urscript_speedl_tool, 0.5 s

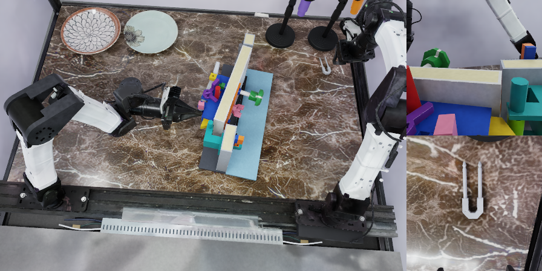R 464 818 610, -3 97 26, 99 0 11, 42. L -1 766 387, 99 -1 -14, -14 2 -99, 0. Camera 926, 2 92 39, 100 -2 0

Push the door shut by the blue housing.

speedl(in_tool([0.000, 0.000, 0.000, 0.00, 0.00, 0.00]), a=5) # right
rq_move(140) # right
speedl(in_tool([0.001, 0.020, 0.036, 0.05, -0.01, 0.00]), a=5) # left
rq_move(255) # left
